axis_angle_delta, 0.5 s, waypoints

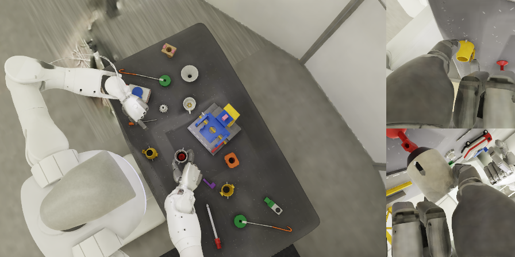R 366 -4 106, 1 71 -70, -100 1 0, 53, tips -53 -66 198, -51 -130 198, -23 -77 97, -4 -81 91, 15 -88 82. L 275 223 99, -10 -30 -95, 57 -80 19, 32, tips -44 78 197, -44 119 197, -21 75 100, -1 76 94, 18 83 84. Camera 385 -87 1322, 8 14 -99, 87 -50 0

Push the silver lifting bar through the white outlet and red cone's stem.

right position: -0.1 0.0 -1.7; rotation: 0.20 0.53 -0.83 0.4; gripper: 1.0; index: 0.0 0.0 0.0
left position: -0.5 0.6 -0.4; rotation: 0.30 -0.02 -0.95 12.6; gripper: 3.1
